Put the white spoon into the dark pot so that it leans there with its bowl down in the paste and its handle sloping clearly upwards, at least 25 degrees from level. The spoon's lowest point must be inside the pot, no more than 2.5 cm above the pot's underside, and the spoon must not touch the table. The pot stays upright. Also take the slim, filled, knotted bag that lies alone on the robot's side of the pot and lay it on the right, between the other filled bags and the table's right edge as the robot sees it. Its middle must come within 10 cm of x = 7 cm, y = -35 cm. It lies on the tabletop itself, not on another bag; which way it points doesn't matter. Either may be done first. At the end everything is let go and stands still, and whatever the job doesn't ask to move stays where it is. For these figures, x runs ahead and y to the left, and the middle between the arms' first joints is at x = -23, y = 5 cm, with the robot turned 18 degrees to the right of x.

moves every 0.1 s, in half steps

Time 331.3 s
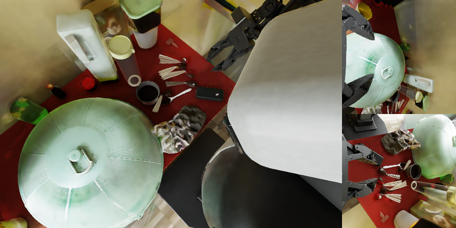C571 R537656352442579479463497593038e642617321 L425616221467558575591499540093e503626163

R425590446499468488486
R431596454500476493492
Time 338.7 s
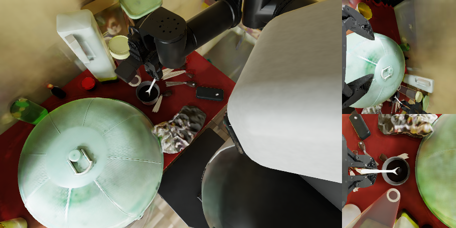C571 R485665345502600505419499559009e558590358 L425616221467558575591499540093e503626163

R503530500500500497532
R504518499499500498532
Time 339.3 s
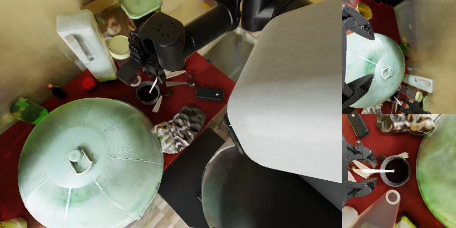C571 R486668345503600504419500559039e559591358 L425616221467558575591499540093e503626163

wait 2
R502476499492500506500
R502450499484500512500
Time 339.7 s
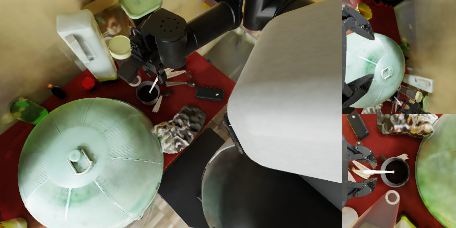C571 R486665345500600500419500559039e562591359 L425616221467558575591499540093e503626163

R519448496475510523500
R539460486466518532500
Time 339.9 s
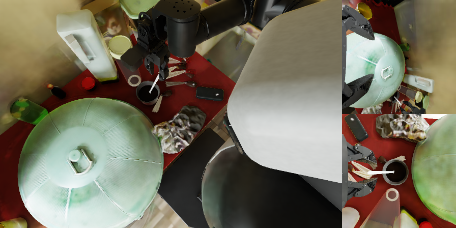C571 R488660344490599491422498562039e571593362 L425616221467558575591499540093e503626163

R563488481464524532500
R572506479465528533500
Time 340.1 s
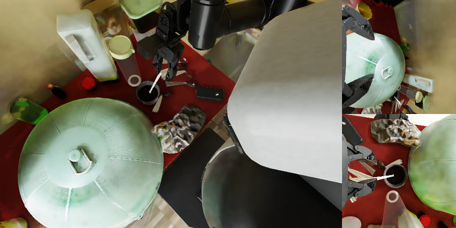C571 R494658342477595480428497569039e586600362 L425616221467558575591499540093e503626163

R566530479471536529500
R557544483475544523500
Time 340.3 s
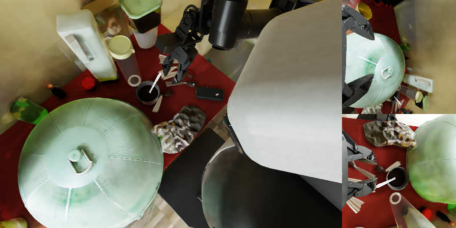C571 R500662341464590475438497579039e600608357 L425616221467558575591499540093e503626163

R533560484483548515500
R517572493492552506500
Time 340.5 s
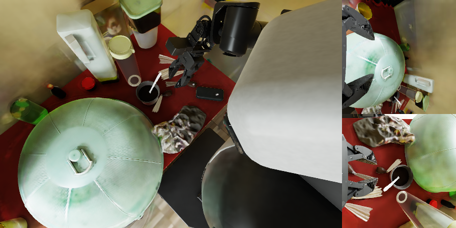C571 R503668341456587480454498589039e607616350 L425616221467558575591499540093e503626163

R502558486494540502500
R500546490496530501500
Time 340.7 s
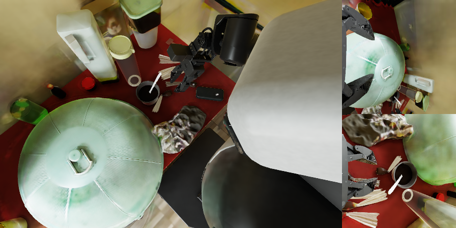C571 R503674340453587484467499594039e607623343 L425616221467558575591499540093e503626163

R496522495498516501500
R501508494
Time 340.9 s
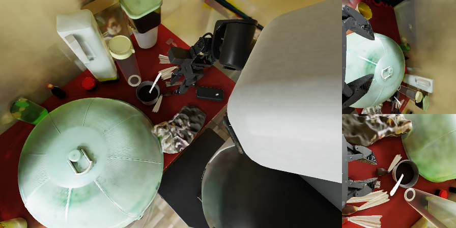C571 R503676339452587485471500596039e607625340 L425616221467558575591499540093e503626163

hold
hold
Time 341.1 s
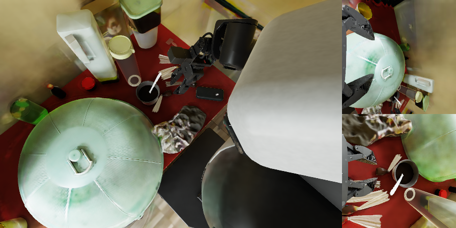C571 R503676339452587486471500596039e607625340 L425616221467558575591499540093e503626163

hold
R490516500
R480532497
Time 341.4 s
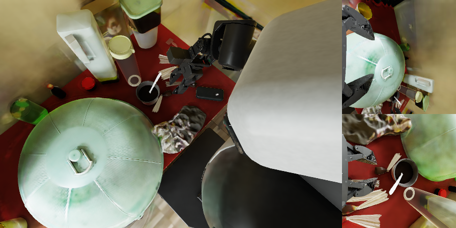C571 R501677339452586486471499596039e606626340 L425616221467558575591499540093e503626163

R478542491
R478542494
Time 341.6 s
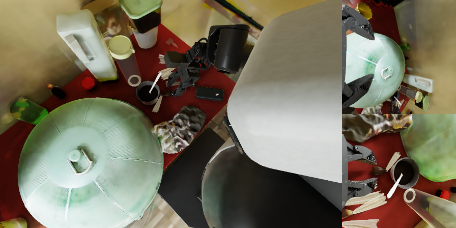C571 R499681338452586486471499596039e605627338 L425616221467558575591499540093e503626163

R485528496500500500471
R494512499500500500471
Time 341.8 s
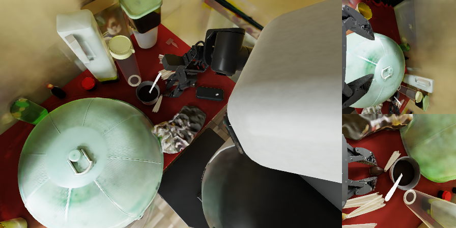C571 R497684338452586486471499596026e604628338 L425616221467558575591499540093e503626163

R498504501500500500477
R500504500500500500491
